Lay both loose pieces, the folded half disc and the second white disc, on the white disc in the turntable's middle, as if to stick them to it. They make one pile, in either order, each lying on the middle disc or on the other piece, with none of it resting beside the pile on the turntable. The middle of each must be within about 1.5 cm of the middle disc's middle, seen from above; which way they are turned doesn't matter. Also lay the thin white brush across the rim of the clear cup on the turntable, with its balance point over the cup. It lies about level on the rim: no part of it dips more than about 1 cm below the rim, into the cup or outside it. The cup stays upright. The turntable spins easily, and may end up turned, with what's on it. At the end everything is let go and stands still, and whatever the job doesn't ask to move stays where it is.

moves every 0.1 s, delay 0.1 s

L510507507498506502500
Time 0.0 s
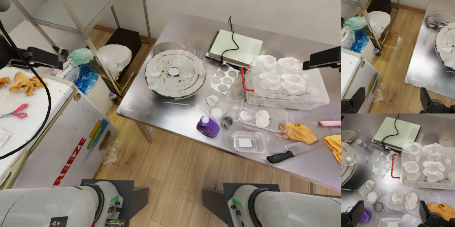C566 R596579318500587550600504493089e572538168 L414581322502587548600499497090e425539171

L519514513497512503500
L535525524494522506491
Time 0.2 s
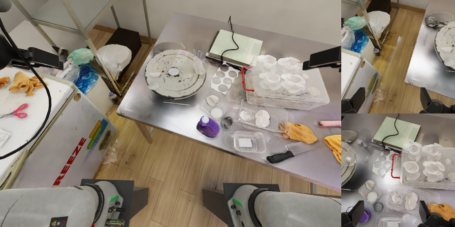C566 R596579318500587550600504493089e572538168 L415581322503588548600500495090e424539171

L547533535493530508491
L557540543491536509486
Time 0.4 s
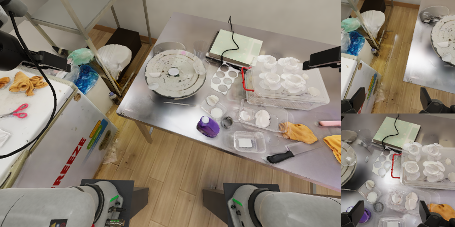C566 R596579318500587550600504493089e572538168 L419585324505589545599503485085e422536174

L561544548489539510494
L561543551488540511488
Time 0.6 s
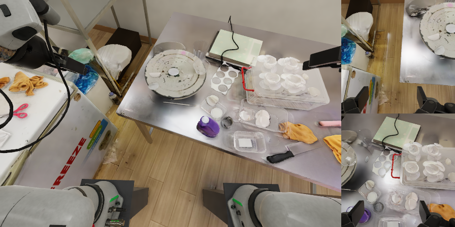C566 R596579318500587550600504493089e572538168 L428591329508591541594507467078e417529182

L560542553488540511493
L559542555489540511488
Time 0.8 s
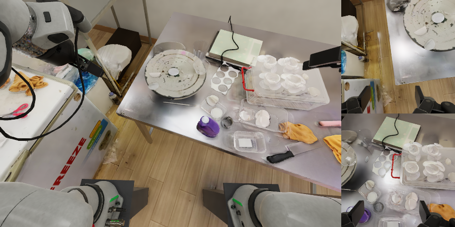C566 R596579318500587550600504493089e572538168 L438598335511594533585509448072e414522194

L559542555489540511494
L559542555489540511488
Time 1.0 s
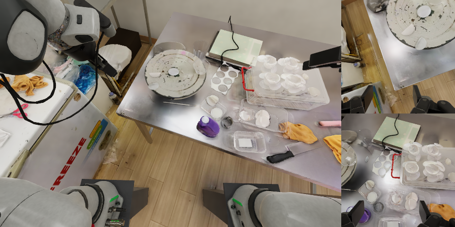C566 R596579318500587550600504493089e572538168 L444603339511595528575510435068e414517205

L559542554489540511493
L553538549489540510488
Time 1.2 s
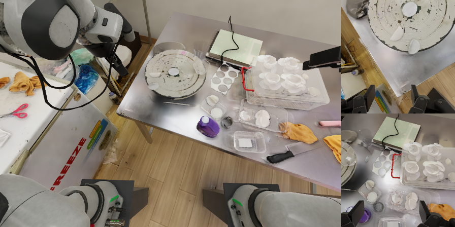C566 R596579318500587550600504493089e572538168 L455611348510598518555510417060e418512224

L547535543488540510493
L539532537489536510489
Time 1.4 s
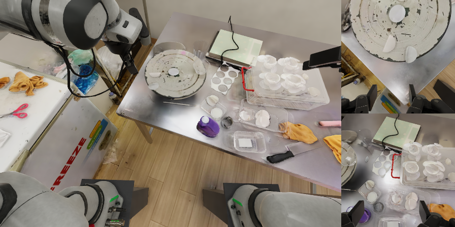C566 R596579318500587550600504493089e572538168 L463618354507599512536508407053e424511238

L536529533490533509495
L535535530493522506500
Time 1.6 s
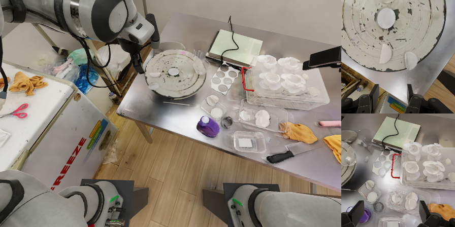C566 R596579318500587550600504493089e572538168 L469624359503600506517505402047e431513249

L535541528495513503500
L527541520497506501500
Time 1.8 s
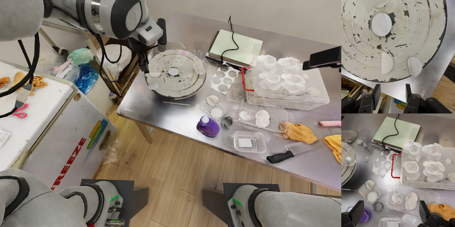C566 R596579318500587550600504493089e572538168 L472627362500600503507503400045e435514255

L520539516498503499500
L512524511
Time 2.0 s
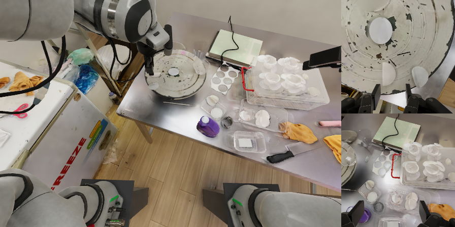C566 R596579318500587550600504493089e572538168 L477636365499600500504500400045e440518262

L507510508
L505499506
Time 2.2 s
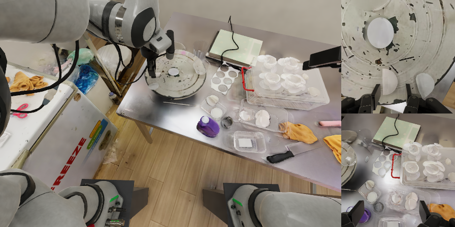C566 R596579318500587550600504493089e572538168 L478641366498600499503499400045e442519266

L505494505
L505495504
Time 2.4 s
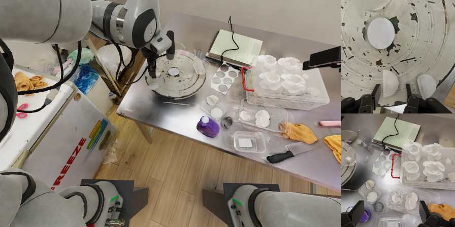C566 R596579318500587550600504493089e572538168 L478642367499600499503499400045e442520266

L503496502
hold
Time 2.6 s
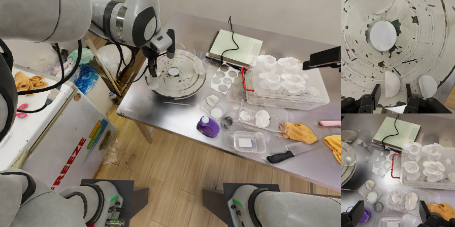C566 R596579318500587550600504493089e572538168 L479641367500600500503500400045e442520266

hold
hold
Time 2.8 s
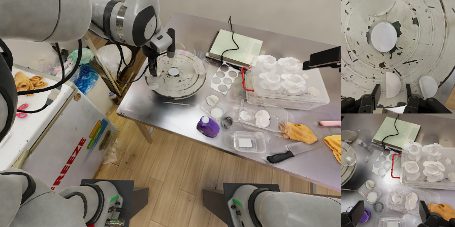C566 R596579318500587550600504493089e572538168 L480640368500600500502500400045e442520266

hold
L499505500
L499510500
L499514501
L499517501
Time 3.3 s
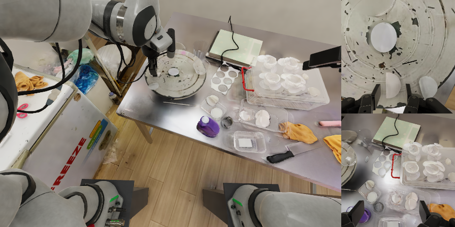C566 R596579318500587550600504493089e572538168 L480641368500600500502500400045e442520267

L499517501
L499515501
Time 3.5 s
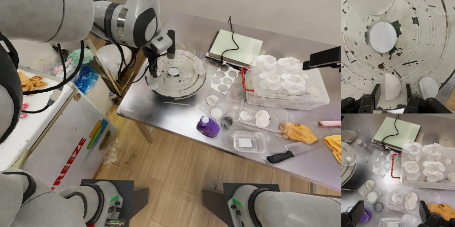C566 R596579318500587550600504493089e572538168 L480642368500600499502499400045e443520267

L499512500
L499509500
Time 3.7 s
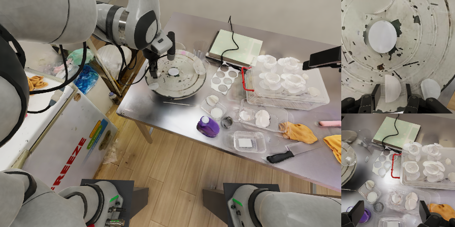C566 R596579318500587550600504493089e572538168 L480644368500600499502499400045e443521268

L499507500
L499506500
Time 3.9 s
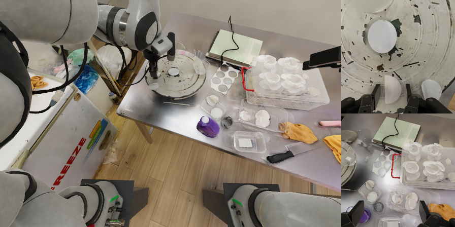C566 R596579318500587550600504493089e572538168 L480645368500600499502499400045e444521268

L499505500
L499505500
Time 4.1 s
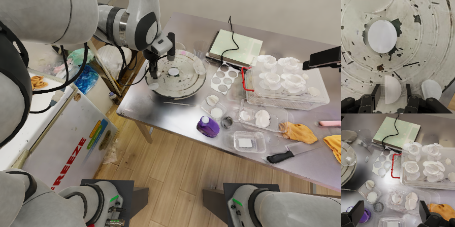C566 R596579318500587550600504493089e572538168 L480645368500600499502499400045e444521268

L499505500
L499504500
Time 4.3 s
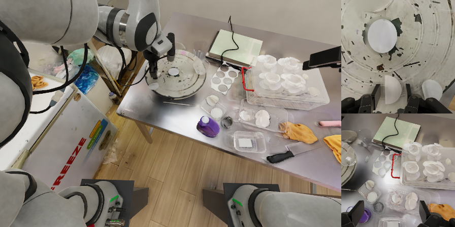C566 R596579318500587550600504493089e572538168 L479645368500600500502500400045e444521269

L500502500
hold
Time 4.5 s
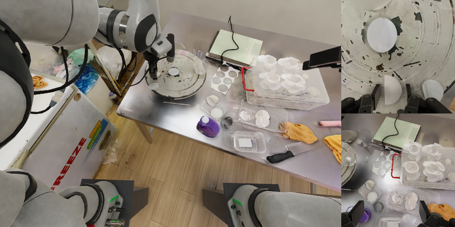C566 R596579318500587550600504493089e572538168 L479646368500600500502500400045e444521269

hold
hold
L501500499500500500460
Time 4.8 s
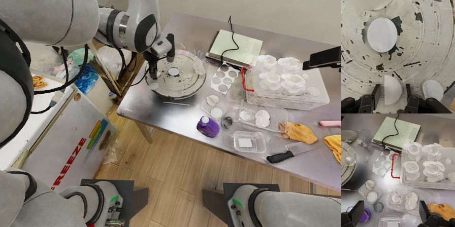C566 R596579318500587550600504493089e572538168 L479646368500600500502500400045e444521269

L501500499500500500460
L501496499500500500460
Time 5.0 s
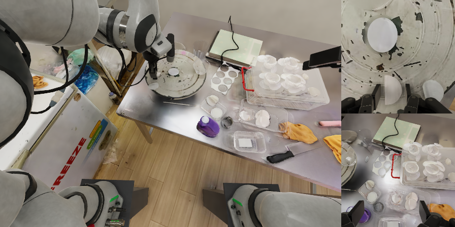C566 R596579318500587550600504493089e572538168 L479646368500600500502500400036e444521269

L500490496499500501473
L500485496499500501473
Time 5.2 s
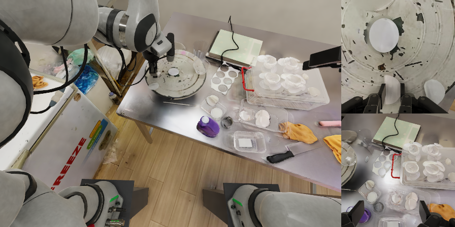C566 R596579318500587550600504493089e572538168 L479646368500600501502501400028e444521269

L500479496499500501473
L511478498499499501490
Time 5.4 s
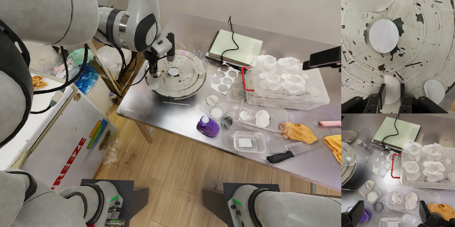C566 R596579318500587550600504493089e572538168 L479645369501600501502501400028e444521269

L521478500499497501490
L534479503499494501490
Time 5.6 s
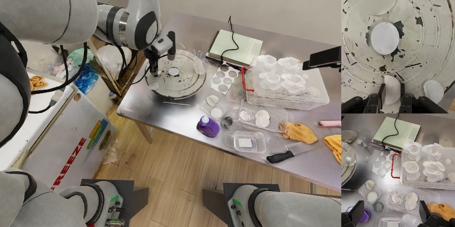C566 R596579318500587550600504493089e572538168 L481644369501600501502501400028e444521268

L544481505499492501490
L547486507499491502490
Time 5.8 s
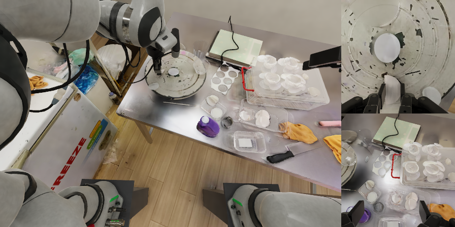C566 R596579318500587550600504493089e572538168 L484642369502600501503501400028e444521268

L546492510499490502490
L536500510498492503490
